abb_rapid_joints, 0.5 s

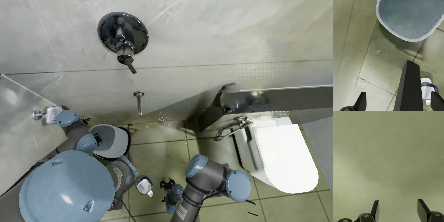R joints 60 -198 -105 4 74 -26, -27 -47 46, 54 0 -84, 0 100 0, 56. L joints -51 -87 -150 -42 105 13, 234 410 605, -29 11 -95, 37 -90 -21, 87. Camera 121 26 1457, 34 -9 -94, -9 -99 6
T_ROB_R: MoveAbsJ [60.0,-198.4,-104.9,3.8,74.4,-26.2], vmax, fine, tool0;
T_ROB_R: g_MoveTo 56.1;
T_ROB_L: MoveAbsJ [-51.1,-87.5,-149.6,-42.3,105.5,13.4], vmax, fine, tool0;
T_ROB_L: g_MoveTo 86.8;

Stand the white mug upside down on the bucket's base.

T_ROB_R: g_MoveTo 55.8;
T_ROB_L: MoveAbsJ [-45.0,-83.4,-148.4,-45.2,105.7,28.5], vmax, fine, tool0;
T_ROB_L: g_MoveTo 87.3;
